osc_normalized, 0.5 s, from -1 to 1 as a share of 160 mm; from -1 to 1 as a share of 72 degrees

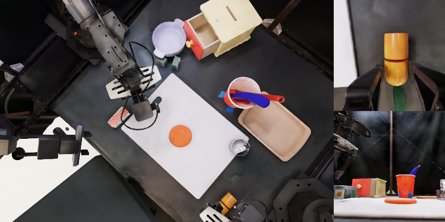R -168 -266 28, 36 -1 -93, -3 -100 0, 37. L -59 187 75, -2 -4 -100, 89 -45 0, 48. Camera -106 10 705, 8 10 -99, 66 -75 -2

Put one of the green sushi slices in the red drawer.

[0.004, 0.000, 0.000, 0.001, -0.003, -0.003, 1.00, 0.007, 0.003, -0.007, 0.002, -0.001, 0.000, -0.81]
